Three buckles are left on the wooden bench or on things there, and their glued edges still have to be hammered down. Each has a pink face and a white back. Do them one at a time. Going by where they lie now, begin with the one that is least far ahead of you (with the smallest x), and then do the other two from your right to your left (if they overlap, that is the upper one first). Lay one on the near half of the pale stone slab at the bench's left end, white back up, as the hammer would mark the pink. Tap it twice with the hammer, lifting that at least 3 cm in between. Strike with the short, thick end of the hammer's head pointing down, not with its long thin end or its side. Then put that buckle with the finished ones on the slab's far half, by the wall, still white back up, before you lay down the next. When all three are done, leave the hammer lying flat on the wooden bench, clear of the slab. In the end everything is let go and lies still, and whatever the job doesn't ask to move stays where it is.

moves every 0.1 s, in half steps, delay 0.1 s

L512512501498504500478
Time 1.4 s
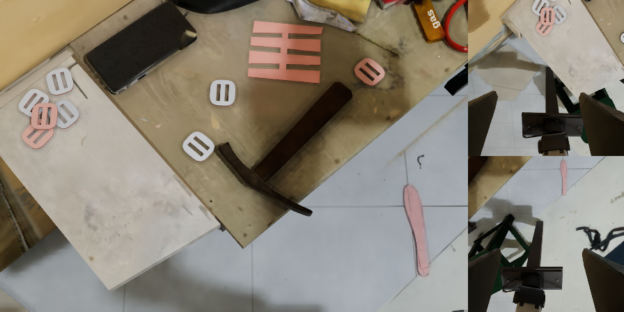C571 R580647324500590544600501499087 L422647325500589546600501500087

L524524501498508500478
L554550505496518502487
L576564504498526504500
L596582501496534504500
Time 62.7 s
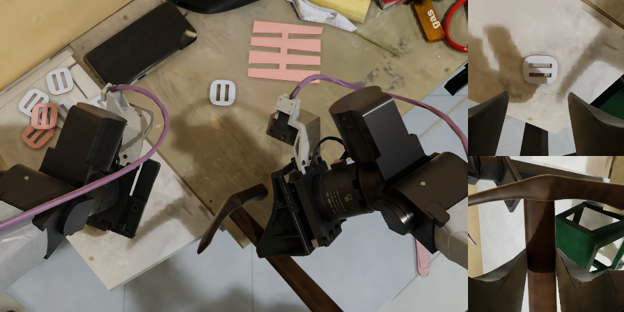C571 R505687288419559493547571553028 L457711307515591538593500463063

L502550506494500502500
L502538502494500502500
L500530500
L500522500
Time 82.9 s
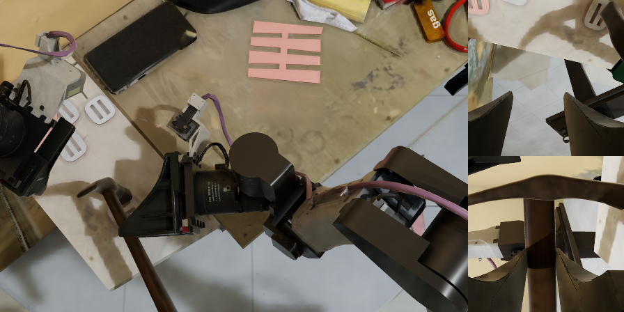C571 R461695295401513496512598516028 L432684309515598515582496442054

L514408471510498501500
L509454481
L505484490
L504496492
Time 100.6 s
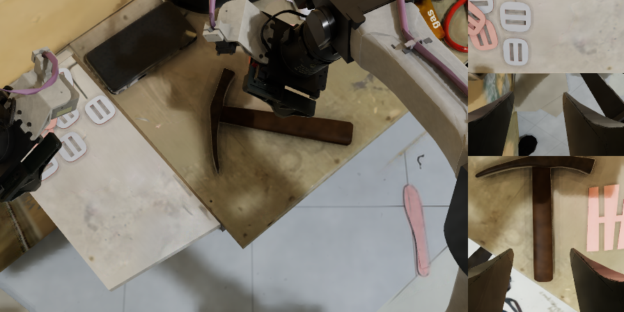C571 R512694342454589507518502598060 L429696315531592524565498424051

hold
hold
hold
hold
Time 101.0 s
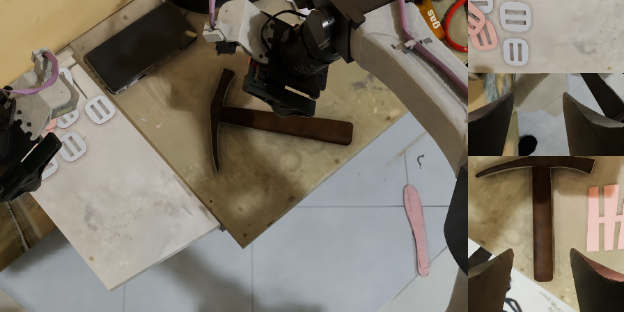C571 R512694342454589507518502598060 L429696315531592524565498424051

hold
hold
hold
hold
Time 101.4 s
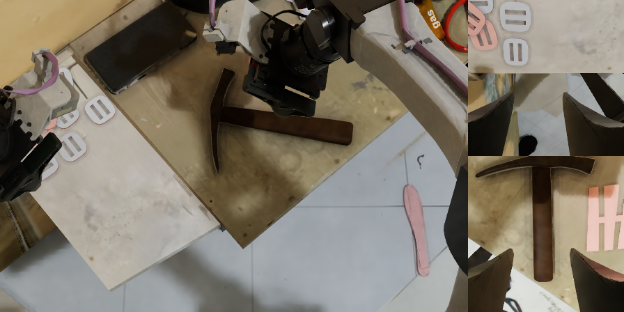C571 R512694342454589507518502598060 L429696315531592524565498424051

done
